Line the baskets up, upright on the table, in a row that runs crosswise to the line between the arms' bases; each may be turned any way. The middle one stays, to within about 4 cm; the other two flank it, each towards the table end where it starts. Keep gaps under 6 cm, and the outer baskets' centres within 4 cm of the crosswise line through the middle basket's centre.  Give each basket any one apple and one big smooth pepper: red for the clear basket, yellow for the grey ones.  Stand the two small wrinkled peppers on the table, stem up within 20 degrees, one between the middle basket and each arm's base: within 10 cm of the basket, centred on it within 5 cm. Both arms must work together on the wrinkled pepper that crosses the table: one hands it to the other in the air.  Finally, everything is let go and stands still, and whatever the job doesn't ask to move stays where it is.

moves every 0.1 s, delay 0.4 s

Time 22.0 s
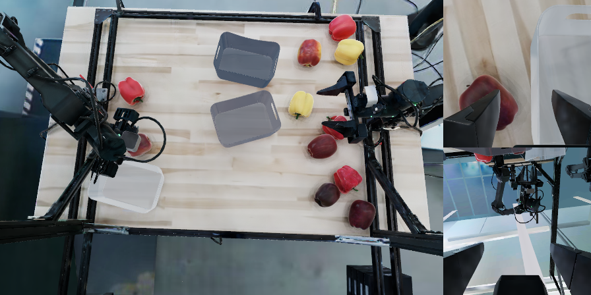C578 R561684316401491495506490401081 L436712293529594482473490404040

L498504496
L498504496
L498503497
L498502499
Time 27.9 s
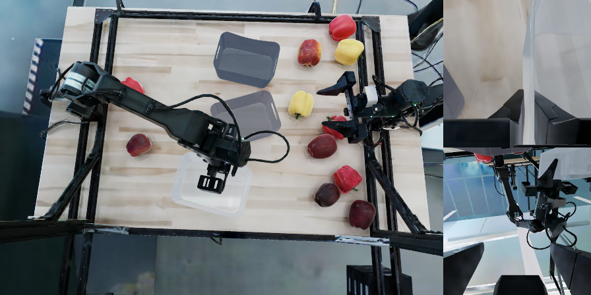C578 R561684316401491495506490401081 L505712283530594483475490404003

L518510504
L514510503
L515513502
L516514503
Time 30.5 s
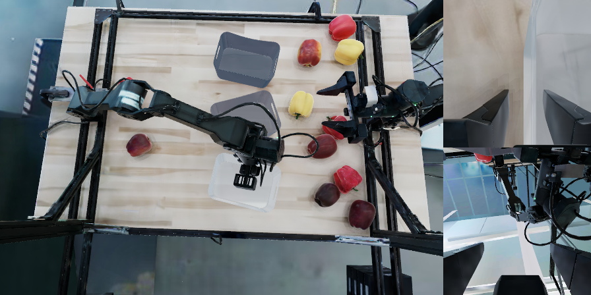C578 R561684316401491495506490401081 L526733286530594482475490404027

L497485502
L493472504
L490466504500499501500
L488467504499497502500
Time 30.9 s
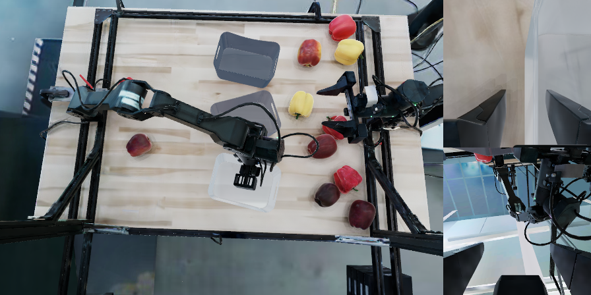C578 R561684316401491495506490401081 L526733286531594483475490404030

L483470505498495504500
L479473506498494505500
L474479506498494506500
L470485506498493507500
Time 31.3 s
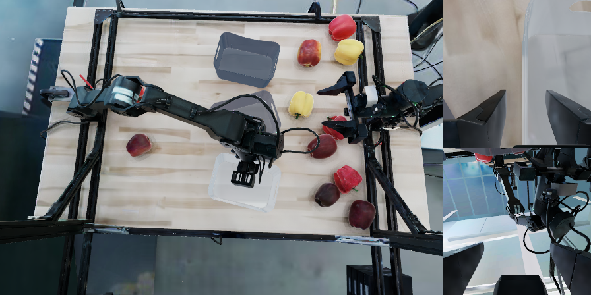C578 R561684316401491495506490401081 L523723287530594483476490403030

L467492507498492508500
L465495506498492507500
L465499506498491508500
L465501506498491508500
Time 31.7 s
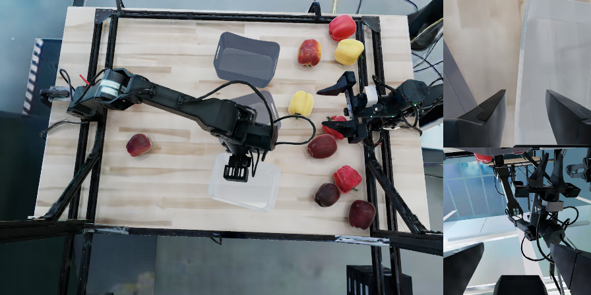C578 R561684316401491495506490401081 L515713290524596483485486402030

L465503506498491508500
L465503506498490508500
L466502506499490508500
L465502507499490509500
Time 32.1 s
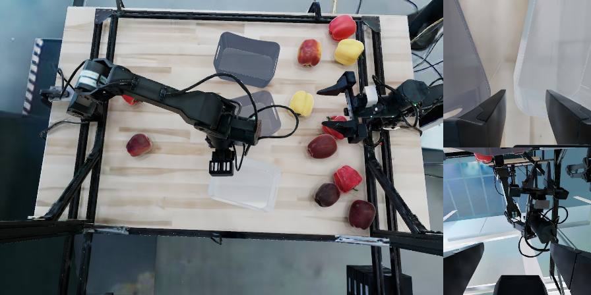C578 R561684316401491495506490401081 L501711293516597484498484401030

L465502507499490509500
L465502506499489509500
L465502506500489509500
L465502506500490509500
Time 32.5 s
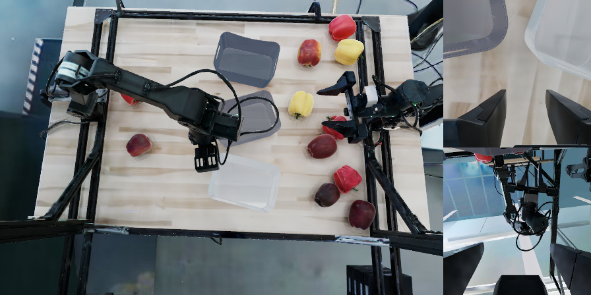C578 R561684316401491495506490401081 L487712296507598484513483402030

L465502506500490508500
L465502506500490508500
L465502505501491508500
L465502506501491508500
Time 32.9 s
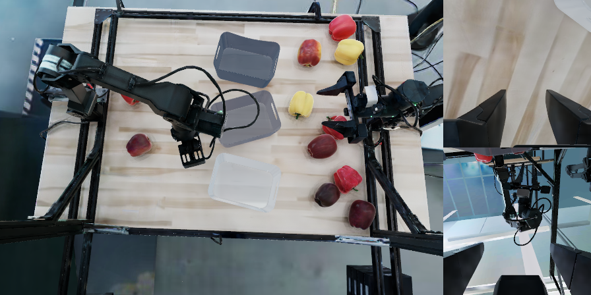C578 R561684316401491495506490401081 L473712299497599484529486405030

L465502506501491507500
L465502505501492507500
L479501503501495504500
L483502503501496503500
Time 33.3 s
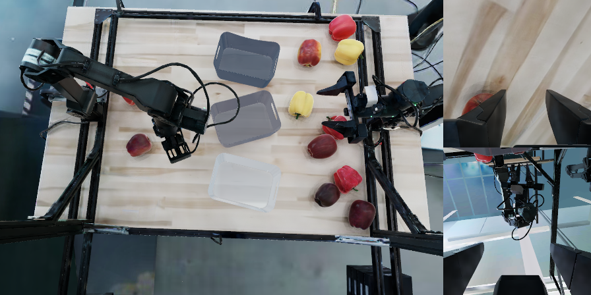C578 R561684316401491495506490401081 L459713302488598485543491410030

L481503503501496503500
L479504503501496503500
L487502502500497502500
L491504501
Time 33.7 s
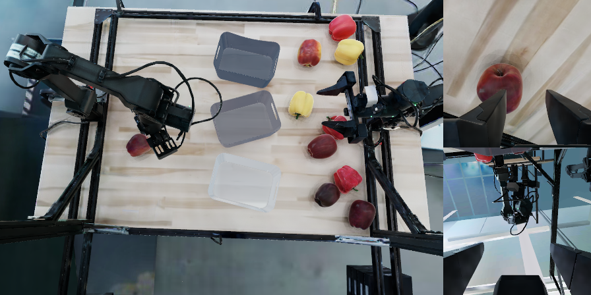C578 R561684316401491495506490401081 L448713304482597485551496414030

L492506500500499501500
L492506500
L494505500500499501500
L495504500
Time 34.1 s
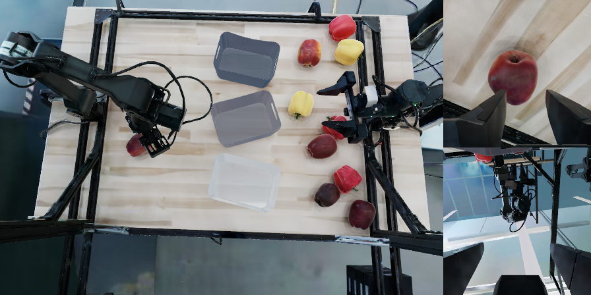C578 R561684316401491495506490401081 L442715306480597485555499417030

L496503500
L496502500
L496503500501499501500
L496503500
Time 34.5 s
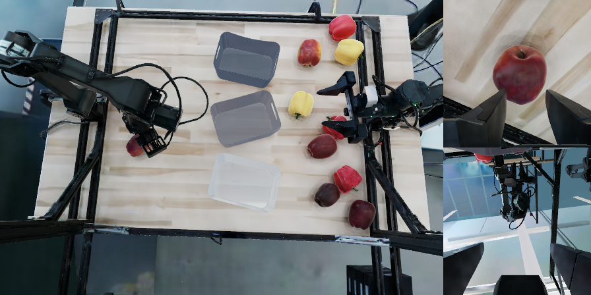C578 R561684316401491495506490401081 L439717306479597485556500417030

L498502500
hold
hold
hold
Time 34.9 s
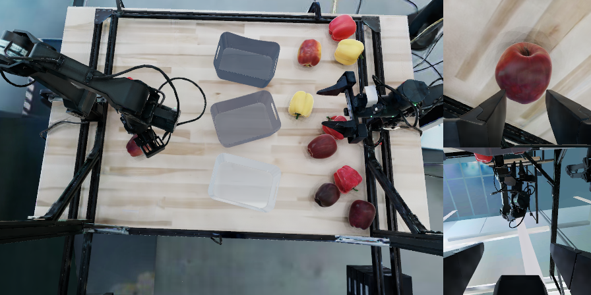C578 R561684316401491495506490401081 L437718306478596485557500418030

hold
L500500500500500500540
L500500500500500500540
L500500500500500500538
L500500500500500500519
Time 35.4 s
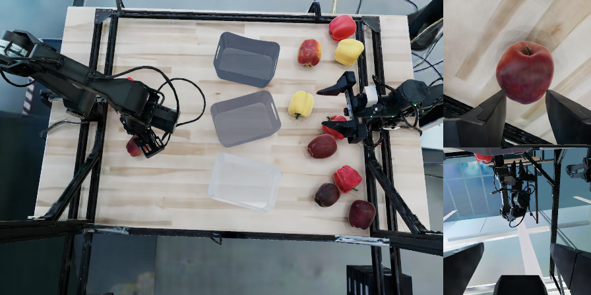C578 R561684316401491495506490401081 L437718306478596485557501418030

L500500500500500500508
hold
hold
hold
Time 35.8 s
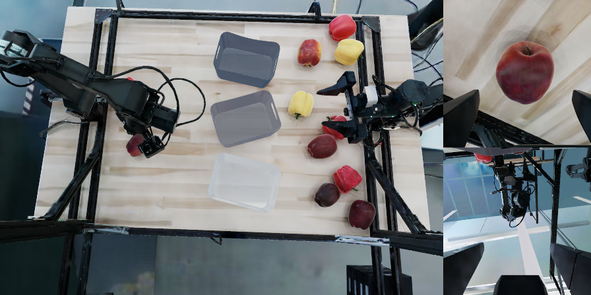C578 R561684316401491495506490401081 L437718306478596485557501418076

hold
L497511498499501500500
L495522495499502500500
L494526494
L496522496
L497517497
L498509498
